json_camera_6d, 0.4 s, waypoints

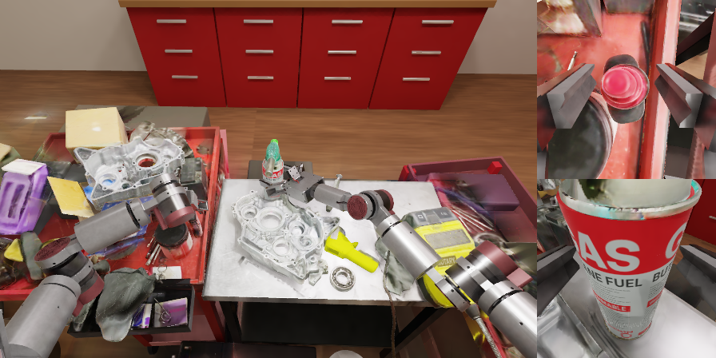R 10 -15 1020, -60 -24 77, 75 -51 42, 81. L -258 111 1051, -5 29 96, 99 -12 9, 54. Camera 857, -1 -66 -75
{"right": {"position": [0.010, -0.015, 1.020], "rotation": [-0.291, -0.827, -0.481, 0.748, -0.510, 0.424], "gripper": 0.081}, "left": {"position": [-0.258, 0.111, 1.051], "rotation": [-0.139, -0.951, 0.277, 0.989, -0.118, 0.090], "gripper": 0.054}}

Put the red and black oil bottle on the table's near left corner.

{"right": {"position": [0.010, -0.016, 1.020], "rotation": [-0.291, -0.827, -0.481, 0.748, -0.510, 0.424], "gripper": 0.083}, "left": {"position": [-0.258, 0.112, 1.054], "rotation": [-0.139, -0.951, 0.276, 0.989, -0.118, 0.091], "gripper": 0.000}}
